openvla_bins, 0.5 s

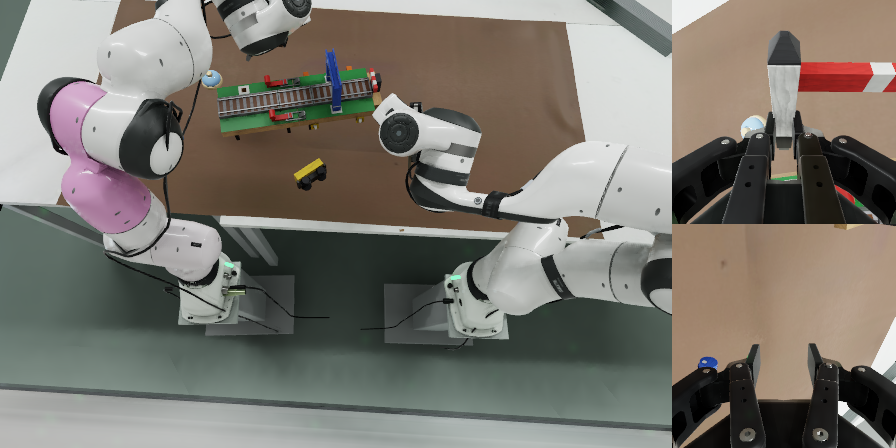R 212 -234 965, 29 -22 93, -1 -97 -22, 45. L -223 -530 1063, -42 -22 88, 85 25 47, 16. Camera 1042, 1 -30 -95

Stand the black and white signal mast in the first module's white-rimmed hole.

128 128 128 128 128 128 131 118 147 119 167 112 65 0
